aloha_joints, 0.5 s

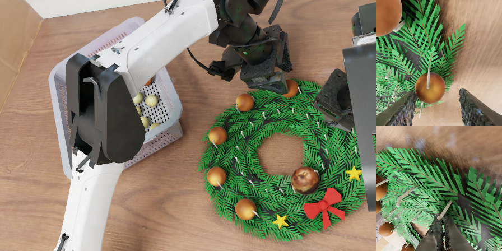R joints 10 117 69 -31 -30 36, 375 -107 30, 10 51 -85, -39 -77 -51, 0. L joints -25 145 130 -66 14 -117, 450 -21 59, 2 -28 -96, 100 -2 3, 46. Camera -2 -201 699, 43 44 -79, 21 -90 -39
[-0.443, 2.529, 2.261, -1.146, 0.252, -2.038, 0.50, 0.169, 2.040, 1.213, -0.537, -0.519, 0.637, 0.00]

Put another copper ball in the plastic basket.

[-0.457, 2.546, 2.218, -1.120, 0.255, -2.043, 0.50, 0.174, 2.053, 1.198, -0.539, -0.487, 0.643, 0.00]
